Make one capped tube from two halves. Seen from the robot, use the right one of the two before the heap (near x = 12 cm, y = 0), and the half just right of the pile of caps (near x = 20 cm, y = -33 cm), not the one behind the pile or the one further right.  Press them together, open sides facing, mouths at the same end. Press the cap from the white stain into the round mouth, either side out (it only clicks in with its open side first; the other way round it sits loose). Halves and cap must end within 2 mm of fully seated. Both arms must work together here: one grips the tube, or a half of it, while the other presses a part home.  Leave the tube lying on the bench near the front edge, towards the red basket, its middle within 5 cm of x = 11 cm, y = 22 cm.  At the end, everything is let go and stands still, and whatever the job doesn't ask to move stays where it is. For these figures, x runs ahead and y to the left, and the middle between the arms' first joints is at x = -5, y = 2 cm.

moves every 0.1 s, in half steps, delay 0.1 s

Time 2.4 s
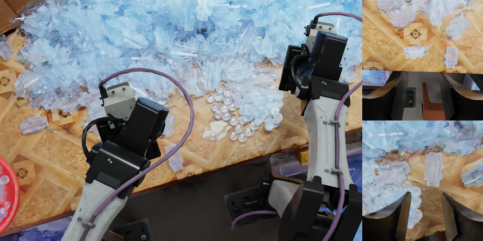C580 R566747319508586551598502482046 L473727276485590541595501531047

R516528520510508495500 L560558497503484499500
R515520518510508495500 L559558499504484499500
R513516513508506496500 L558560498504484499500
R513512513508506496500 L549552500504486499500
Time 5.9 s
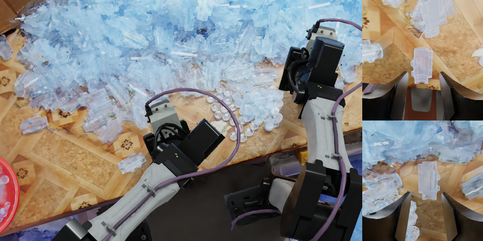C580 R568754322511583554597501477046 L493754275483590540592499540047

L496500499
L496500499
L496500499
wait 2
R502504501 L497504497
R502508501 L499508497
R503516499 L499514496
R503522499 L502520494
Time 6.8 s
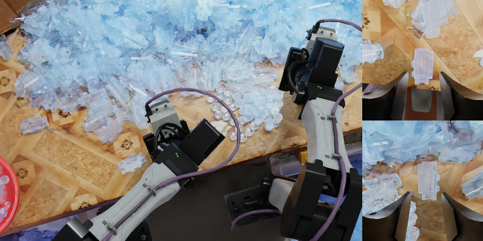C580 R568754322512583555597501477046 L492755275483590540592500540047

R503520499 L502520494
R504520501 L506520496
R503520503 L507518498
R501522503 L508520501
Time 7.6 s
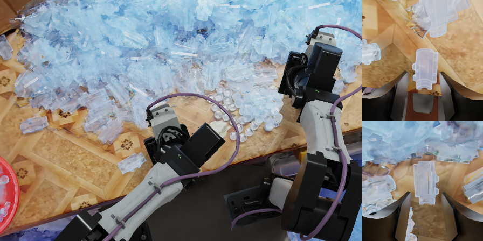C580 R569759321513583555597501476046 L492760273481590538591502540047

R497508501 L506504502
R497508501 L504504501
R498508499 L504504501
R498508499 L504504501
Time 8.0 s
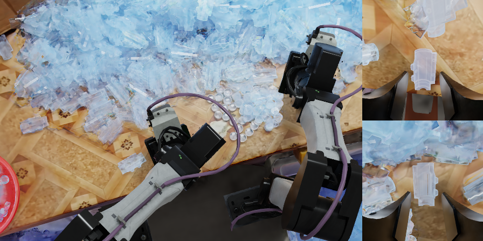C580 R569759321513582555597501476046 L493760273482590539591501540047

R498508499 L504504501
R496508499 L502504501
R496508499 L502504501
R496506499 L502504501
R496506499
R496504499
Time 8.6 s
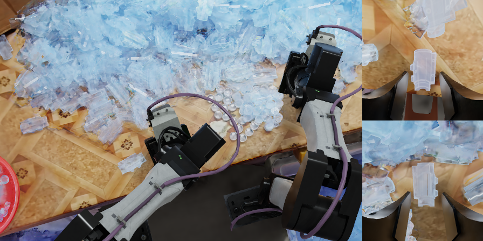C580 R569759321513582555597501476046 L493760273482590539591501540047

R496504499
R496506499
R496504499
R496506499
R496506499
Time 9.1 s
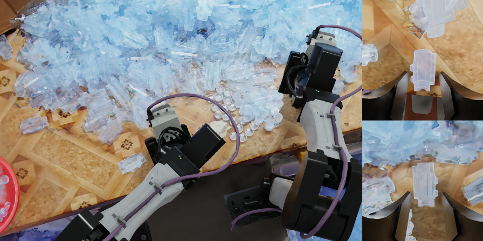C580 R569760321513583555597501476046 L493760273482590539591501540047

R496504499
R496504499
R496504499
R496506499
R496506499
R496504499
R498504499
R498504499
R498504499498496499493 L501500498500502500493
R496504501498496499493 L500500500500502500493
R496504501498496499486 L500500500500502500486
R497502501498496499486 L502498501500502500486
R497502501498496499486 L500498500500500500486
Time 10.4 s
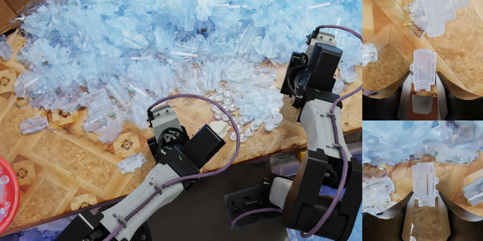C580 R569760321513583555597501476032 L493761273482590539592501540032

R497502501498496499486 L500498500500500500486
R497502501498496499493 L501498503502500501493
R497502501498496499493 L501498503502502501493
R498496499498496499493 L501494503500502500493
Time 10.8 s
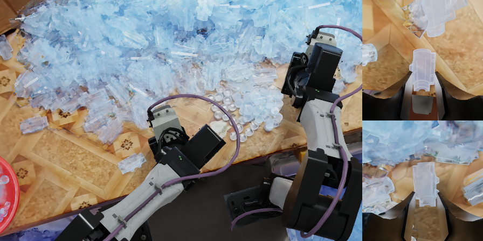C580 R569760321513583555597501476032 L493761273482590539592501540032

R497492497 L499488502
R498478493 L501472503
R500464487 L501458503
R498446480 L499438502
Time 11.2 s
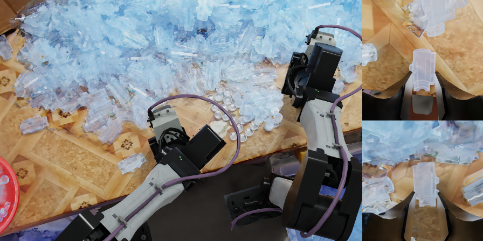C580 R569760321513583554597501477032 L493760273482590539592501540032

R498428480501498504490 L499420504503498499490
R484424478498498512490 L482420502503492497490
R469430473494496519490 L463428498501484498490
R444444466485492531490 L431448492500474500490
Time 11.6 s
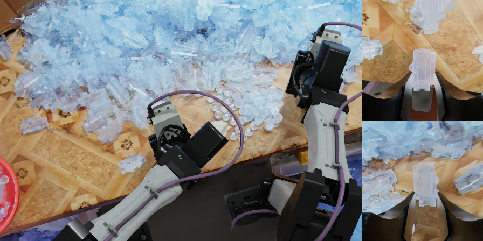C580 R569750319511583555597502477032 L492752273482590540591500541032

R424452462482492540490 L412460491499464502490
R431464466483494537490 L427470492500470500490
R426464464483496539490 L419484483497468503490
R419462464483494543490 L412494481495464503490
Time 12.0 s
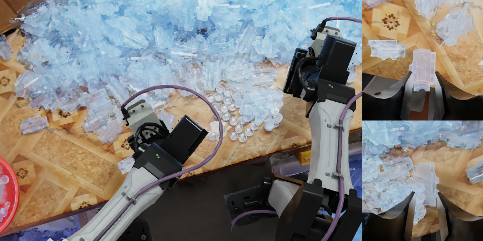C580 R563745316498587549597514480032 L482748274477590538584499555032

R421460471487494540490 L415494482495466503490
R417458470485494544490 L413490481497464501490
R410458467483494545490 L413490481498464499490
R418460468481494542490 L420490481498468499490
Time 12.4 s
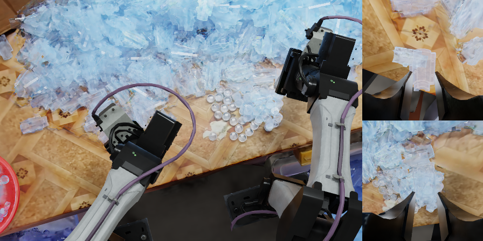C580 R555741315485588546595526482032 L471748274470590532573500568032

R414460467481494544490 L418492479497468501490
R411460464478494547490 L418494479497468501490
R417462466479496544490 L427494479496472501490
R415456465478494545490 L422494480496472501490
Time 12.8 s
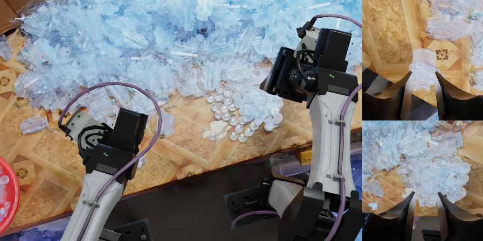C580 R545737312467586539589542483032 L456749273463590524554499584032

R411452464478494547490 L422494482498472499490
R419456466479496544490 L432494481498476499490
R412450462478494547490 L441502486501480498490
R404446459474494552490 L448510493501484498490
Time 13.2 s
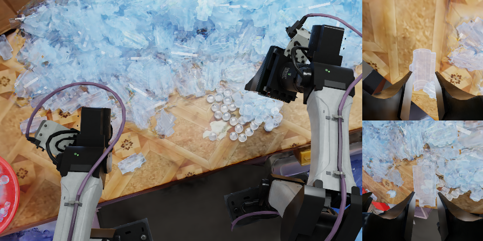C580 R537733311454582534583554483032 L445749271459590516540502592032

R423452466479496544490 L465510497503490497490
R419446466476494547490 L480520504503496497490
R413442464474494550490 L491534508503500497490
R425448466477494543490 L497528508
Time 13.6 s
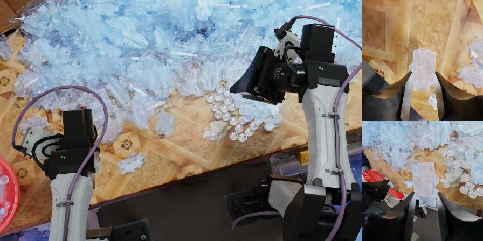C580 R526729308437573527571568482032 L439753269457590512532503595032

R421444465476494545490 L499528508
R415440463473494550490 L500526513508502496490
R429448467477496543490 L501520511506502496490
R426448464474496546490 L501516511506502496490
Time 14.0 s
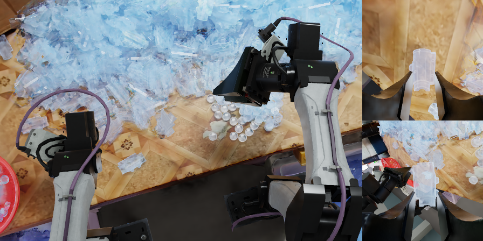C580 R517724305426565520562576480032 L439758268457590512532503595032

R420446467474494550490 L500512513506502496490
R432454469480494542490 L501508509503502497490
R429446472480494546490 L503506505
R425438473480494548490 L502504507
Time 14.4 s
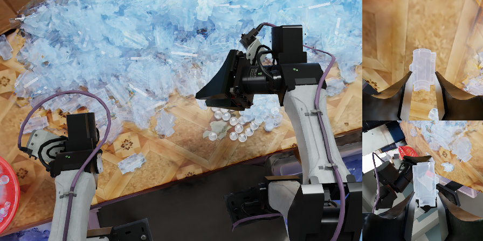C580 R508721303416553513549583474032 L438760269457590512532503595032

R437444473484494541490 L503502505
R439436475486494542490
R444434479486494542490
R443438474486492542490
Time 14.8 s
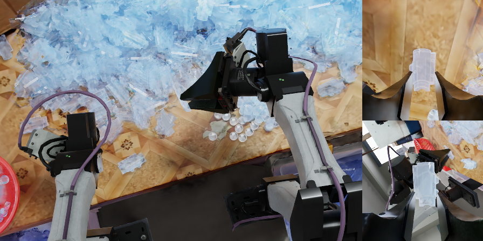C580 R499718300409540509536588468032 L438760269457589512532503595032

R458444480488492534490
R466444482492494531490
R470446483495492528490
R470450477495490526490
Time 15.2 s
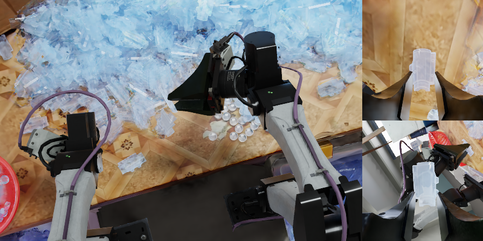C580 R492714299404528507524590463032 L438760269458590513533502595032

R474454478496490524490
R477458480497492520490
R484462480498492518490
R484464480497490516490
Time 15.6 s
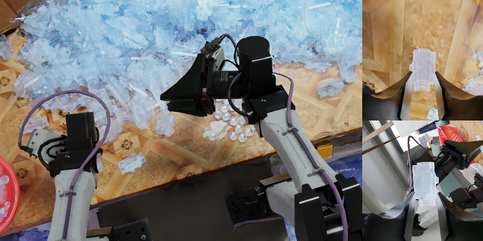C580 R488712299402521505517591461032 L439761269459590513533502594032

R484466480497490516490
R484470478497490514490
R488478479496490511490
R494484481496492507490
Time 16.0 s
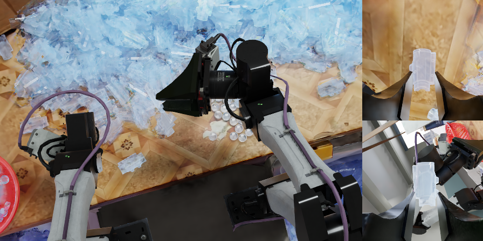C580 R486709298401515505512592462032 L439761269459590513533502594032

R496488482496492505490
R498492482494492504490
R498492482494492504490
R498494482495492503490
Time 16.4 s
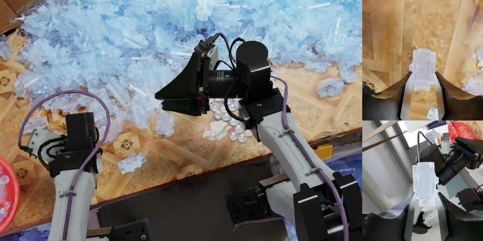C580 R486708298401514505511592462032 L439760269459590513533502594032

R498494480497492503490
R498494480497492503490
R498494480497492503490
R498494480497492503490
R498494482495492503490
R498494482495492503490
R498494482495492503490
R498494482495492503490
R498494482495492503490
R498494482495492503490
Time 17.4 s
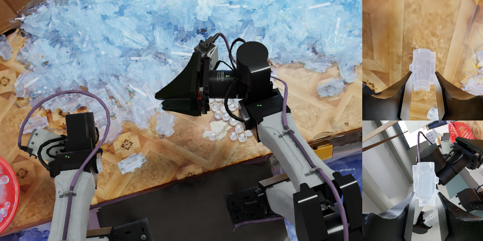C580 R486708298401514505511592462032 L439760269459590513533502594032

R498494482497492503490
R498496487497494501490
R501496492
R499496496
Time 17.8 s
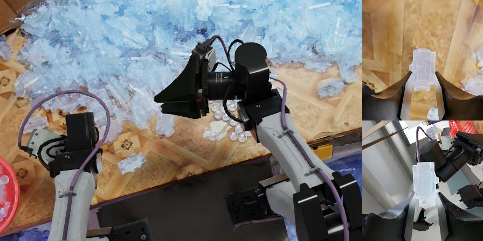C580 R486707296401513502511591460032 L439760269459590513533502594032

R501496496
R501496496
R501496496
R501496498
R501496498
L498500499500500500517
L498500499500500500517
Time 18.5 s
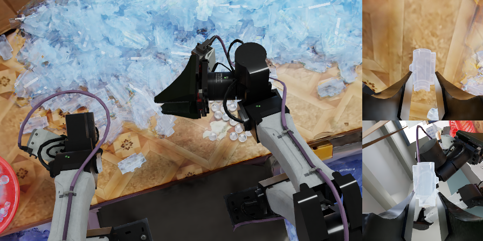C580 R486707296401513501511591460032 L439760269459590513533502594033

L500500500500500500513
hold
hold
hold
L500496500500502500529
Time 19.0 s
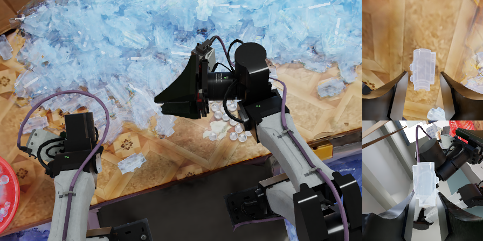C580 R486707296401513501511591460032 L438760269459590513533501595048

L500492500500502500529
L500478500500502500517
L502466501
L503452503501502496500
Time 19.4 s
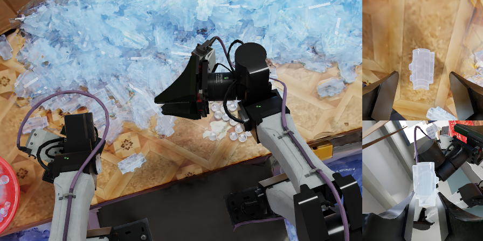C580 R486707296401513501512590459032 L438759270458590515533500595077

L507442504503504492500
L515440507506508481500
L523442506507512473500
L533444507510518463500
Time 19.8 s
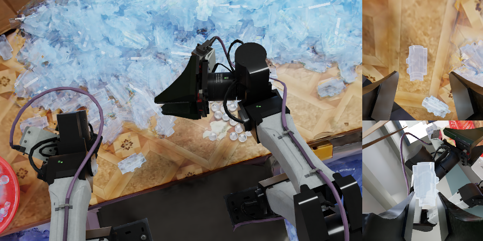C580 R486707296401513501512591459032 L438750272463590521533492594077

L542446512513524456500
L547444516517526451500
L552442520519528449500
L556440521522530448500
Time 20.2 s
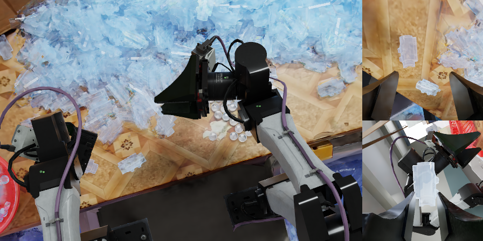C580 R486707296401513501512591459032 L441743274482594530535478591077

L557436524524530447500
L559434524526530448500
L559432526529530446500
L561432525529530446500
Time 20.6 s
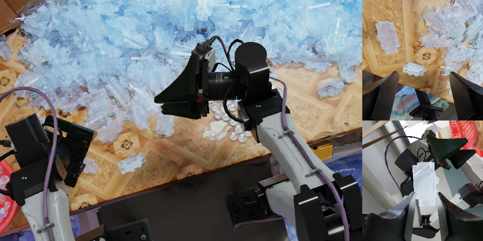C580 R486707296401513501512591459032 L446736277506591542537459583077

L559432526529530446500
L559430526527530444500
L557428526529530444500
L557424526530528443500
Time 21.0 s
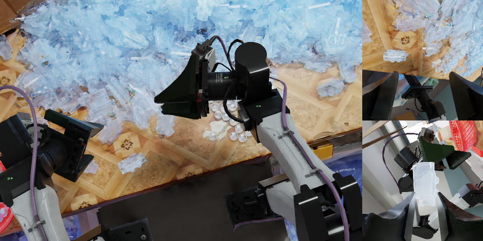C580 R486707296401513501512591460032 L452728280530581551533441574077

L557422526532528443500
L555418525532526443500
L551416524532526443500
L549414523532524441500
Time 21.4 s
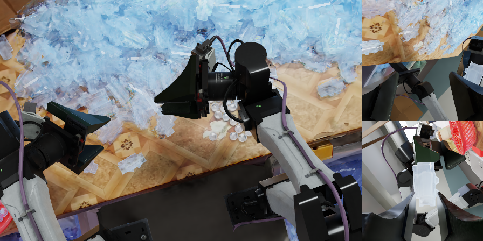C580 R486707296401513501512591460032 L458721284553565555525426562077

L547414524532524441500
L545412524533524439500
L542410525532524441500
L542412527534522444500
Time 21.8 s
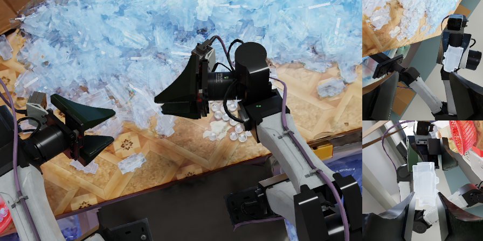C580 R486707296401513501512591460032 L462714286568546556513417554077

L544416527535522446500
L547432531531518453500
L545454528520514460500
L537464521515510469500
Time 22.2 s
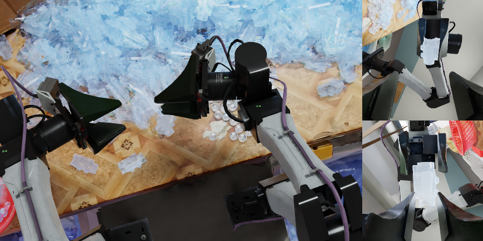C580 R486707296401513501512591460032 L468708290580525555499410543077

L527460520515508480500
L521464518513508486500
L521472513510510489500
L521480507508510490500
